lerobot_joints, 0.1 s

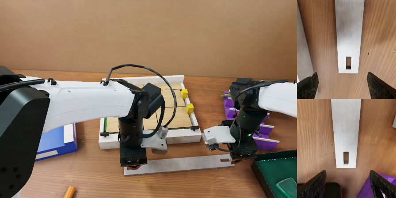R joints 2 103 68 -53 0 -97, 321 -244 59, 2 0 -100, 99 14 2, 67. L joints -36 109 76 -55 0 47, 288 46 62, 2 -2 -100, -99 -14 -2, 68. Camera -19 8 590, 72 0 -69, 3 -100 3
{"right_j1.pos": 1.6, "right_j2.pos": 103.3, "right_j3.pos": 68.0, "right_j4.pos": -53.4, "right_j5.pos": 0.0, "right_j6.pos": -97.4, "right_grip.pos": 72, "left_j1.pos": -36.4, "left_j2.pos": 108.9, "left_j3.pos": 75.5, "left_j4.pos": -54.6, "left_j5.pos": -0.1, "left_j6.pos": 47.1, "left_grip.pos": 73}

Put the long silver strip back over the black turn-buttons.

{"right_j1.pos": 1.6, "right_j2.pos": 105.7, "right_j3.pos": 66.3, "right_j4.pos": -50.6, "right_j5.pos": 0.0, "right_j6.pos": -97.3, "right_grip.pos": 73, "left_j1.pos": -36.2, "left_j2.pos": 110.4, "left_j3.pos": 71.9, "left_j4.pos": -51.5, "left_j5.pos": -0.2, "left_j6.pos": 47.2, "left_grip.pos": 73}
